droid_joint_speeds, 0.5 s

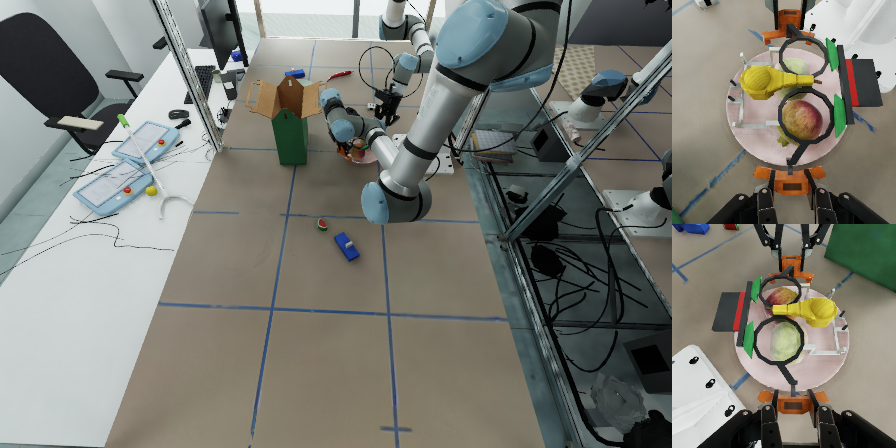R joints -1 -75 120 -74 72 45, 196 -87 84, 29 27 -92, 68 -73 0, 39. L joints -32 -127 -94 -98 -125 66, 372 77 81, -20 -20 -96, -68 73 -1, 39. Camera 388 1115 996, 1 -56 -83, -100 -3 1

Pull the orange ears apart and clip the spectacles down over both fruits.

[0.01, 0.00, -0.02, 0.02, 0.01, 0.00, 1.00, 0.00, 0.00, 0.02, -0.02, 0.00, 0.00, 1.00]
